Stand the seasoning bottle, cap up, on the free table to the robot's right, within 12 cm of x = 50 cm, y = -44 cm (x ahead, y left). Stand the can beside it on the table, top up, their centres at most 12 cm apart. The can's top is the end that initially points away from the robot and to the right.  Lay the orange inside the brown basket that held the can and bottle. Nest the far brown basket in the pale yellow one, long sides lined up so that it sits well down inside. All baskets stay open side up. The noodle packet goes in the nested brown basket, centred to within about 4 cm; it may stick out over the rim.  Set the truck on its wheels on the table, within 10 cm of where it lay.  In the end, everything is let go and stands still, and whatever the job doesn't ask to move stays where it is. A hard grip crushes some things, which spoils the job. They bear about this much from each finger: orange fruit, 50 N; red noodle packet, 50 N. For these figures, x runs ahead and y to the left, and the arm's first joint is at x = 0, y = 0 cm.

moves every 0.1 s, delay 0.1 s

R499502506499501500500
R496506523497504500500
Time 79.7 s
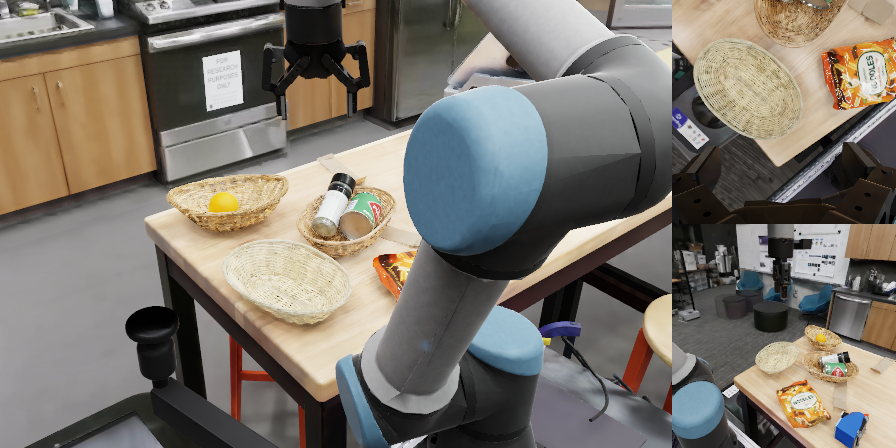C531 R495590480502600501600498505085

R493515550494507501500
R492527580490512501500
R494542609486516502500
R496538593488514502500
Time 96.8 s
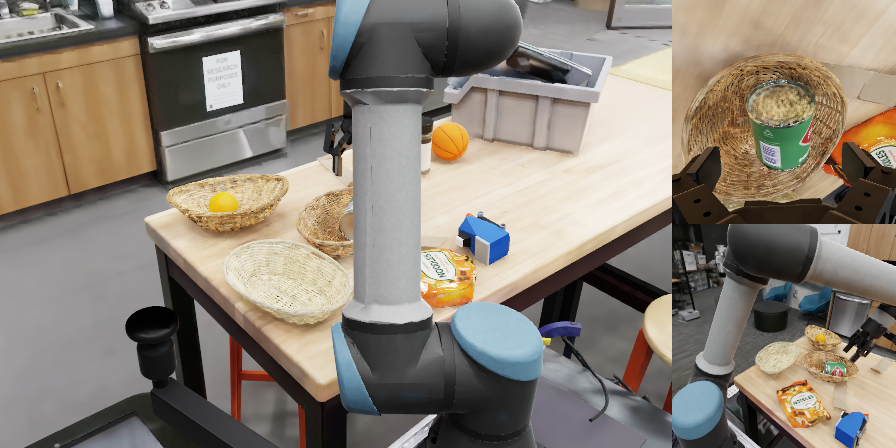C531 R513645543497585447594484469085

R501497501
hold
hold
hold
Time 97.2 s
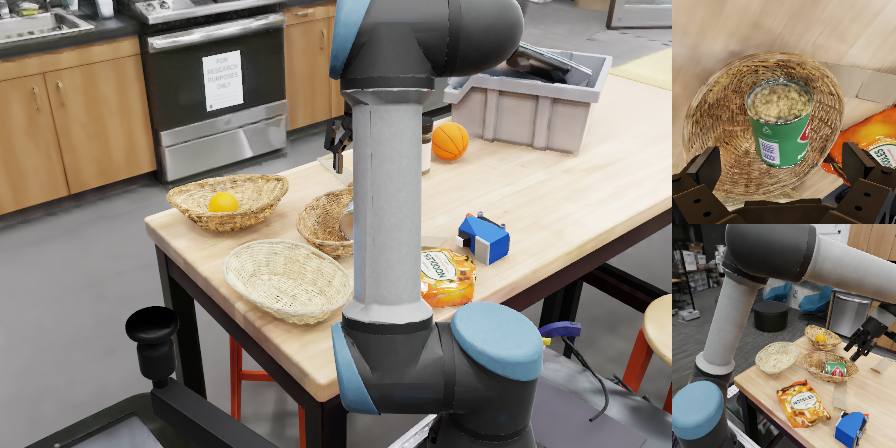C531 R514644543497585448594484469085

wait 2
R499507497500500500492
R500512493500500500492
R500516490500500500492
R500519488
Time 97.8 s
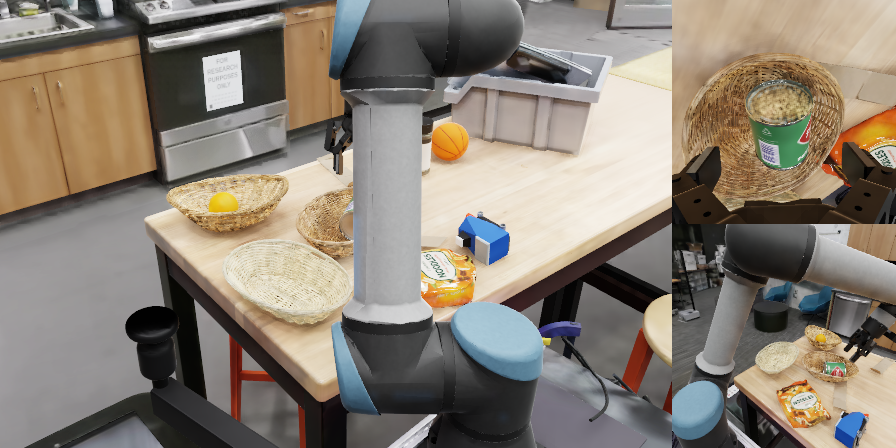C531 R514645543497586448594484469083

R500521487
R500521486
R500519487
R499519487
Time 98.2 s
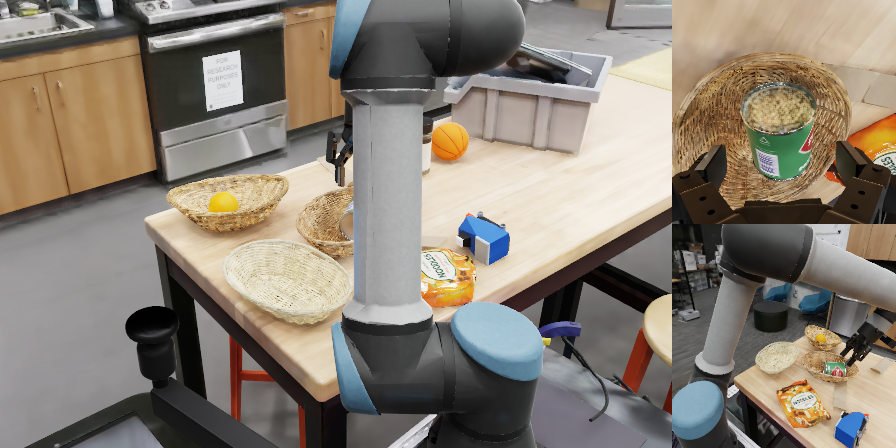C531 R514649540497586448594484469077

R499520487
R499521486
R499522486
R499522486
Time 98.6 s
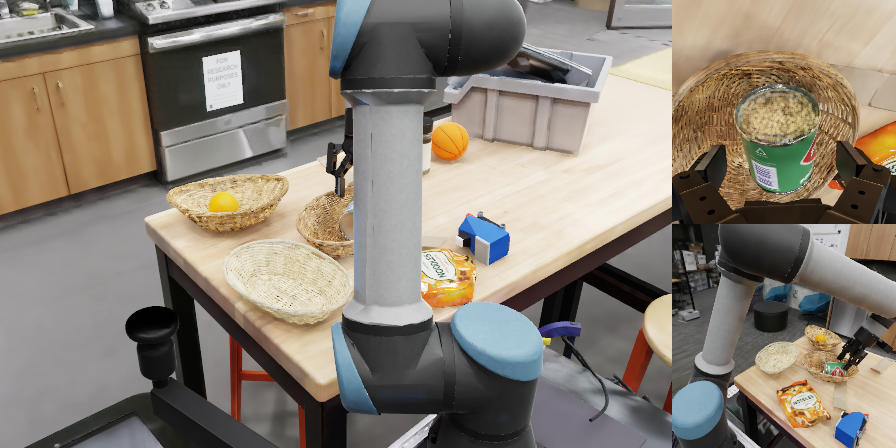C531 R514654538497586448594484469077

R498522486
R498520487
R498516489
R498512491
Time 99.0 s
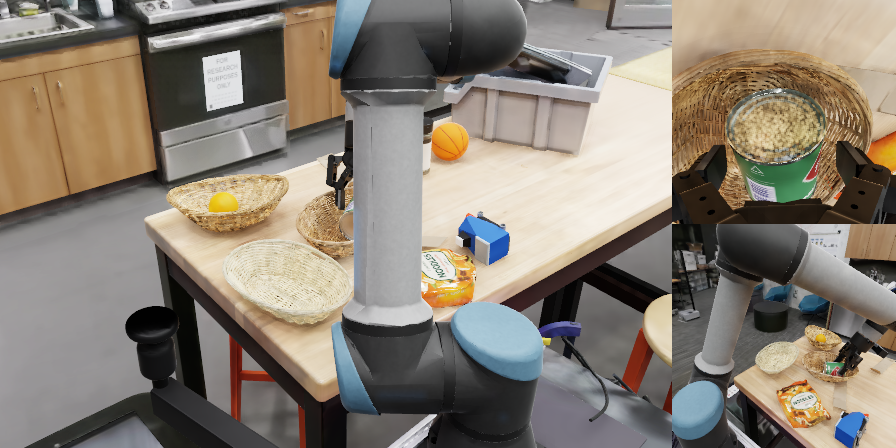C531 R514658535497586448594484468077

R498508494500500500460
R498505495500500500460
R498503497500500500460
R498502497
